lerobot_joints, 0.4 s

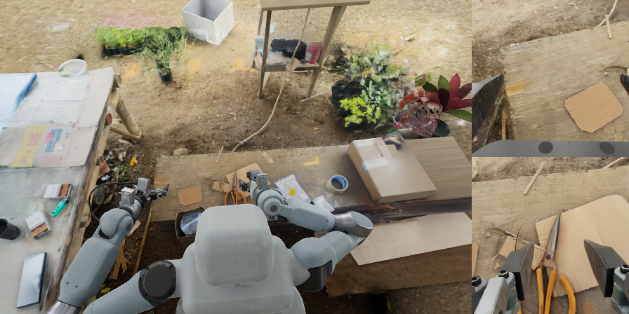R joints -28 42 -23 138 109 -23 78, 429 -71 149, 67 25 -70, 14 -97 -21, 49. L joints 143 -25 -106 -137 -86 34 -6, 415 314 225, 77 -25 -59, -30 -95 1, 101. Camera -88 -4 1252, 50 -3 -86, -8 -100 -2
{"right_j1.pos": -27.5, "right_j2.pos": 42.0, "right_j3.pos": -22.5, "right_j4.pos": 138.2, "right_j5.pos": 109.2, "right_j6.pos": -22.7, "right_j7.pos": 78.0, "right_grip.pos": 48, "left_j1.pos": 143.3, "left_j2.pos": -25.0, "left_j3.pos": -105.7, "left_j4.pos": -136.5, "left_j5.pos": -86.3, "left_j6.pos": 34.2, "left_j7.pos": -5.6, "left_grip.pos": 100}

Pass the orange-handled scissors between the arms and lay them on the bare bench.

{"right_j1.pos": 22.3, "right_j2.pos": 63.1, "right_j3.pos": -72.7, "right_j4.pos": 126.9, "right_j5.pos": 142.1, "right_j6.pos": 13.2, "right_j7.pos": 87.6, "right_grip.pos": 47, "left_j1.pos": 143.3, "left_j2.pos": -25.0, "left_j3.pos": -105.7, "left_j4.pos": -136.5, "left_j5.pos": -86.3, "left_j6.pos": 34.2, "left_j7.pos": -5.6, "left_grip.pos": 100}
